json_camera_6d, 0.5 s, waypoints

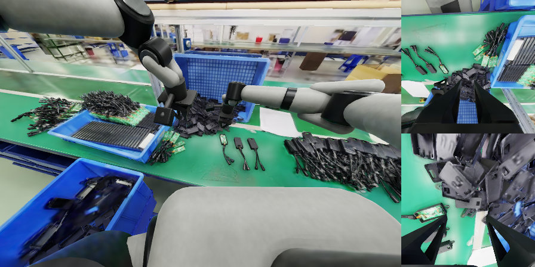R 131 -70 644, -4 54 84, 20 -82 54, 78. L -63 -59 397, 4 58 82, -97 -18 18, 26. Base. Camera 482, 0 -70 -72
{"right": {"position": [0.131, -0.070, 0.644], "rotation": [-0.979, -0.187, 0.078, 0.199, -0.818, 0.540], "gripper": 0.078}, "left": {"position": [-0.063, -0.059, 0.397], "rotation": [-0.255, 0.795, -0.550, -0.966, -0.184, 0.182], "gripper": 0.026}, "base": [0.000, 0.000, 0.000]}

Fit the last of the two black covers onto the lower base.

{"right": {"position": [0.135, -0.045, 0.686], "rotation": [-0.969, -0.239, 0.067, 0.237, -0.812, 0.533], "gripper": 0.079}, "left": {"position": [-0.063, -0.059, 0.397], "rotation": [-0.255, 0.795, -0.550, -0.966, -0.184, 0.182], "gripper": 0.026}, "base": [0.000, 0.000, 0.000]}
